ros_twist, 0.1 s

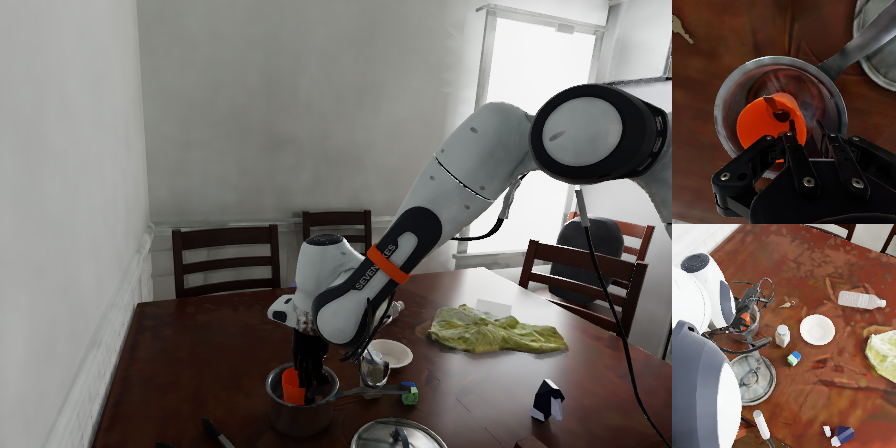R 642 40 79, 11 -6 -99, -90 42 -12, 28. Camera 182 570 602, 59 -77 -22, -79 -62 5

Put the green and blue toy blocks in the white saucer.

twist: {linear: {x: -0.021, y: 0.005, z: 0.084}, angular: {x: 0.00, y: 0.00, z: 0.00}}
gripper: {position: 0.028}
